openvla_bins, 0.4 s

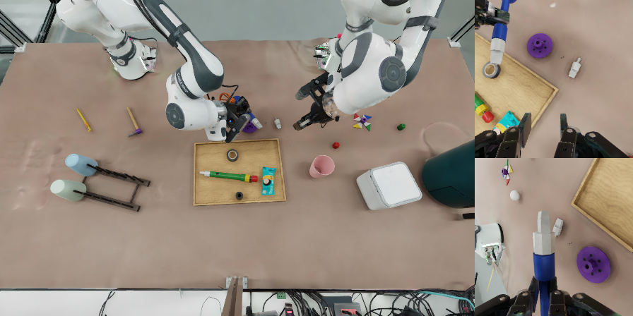R 35 -179 871, 57 -20 80, -51 67 54, 14. L 225 -122 789, -26 16 95, 78 -54 31, 34. Camera 933, -2 -34 -94

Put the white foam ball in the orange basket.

129 139 132 104 114 113 0 162 136 124 121 133 111 101
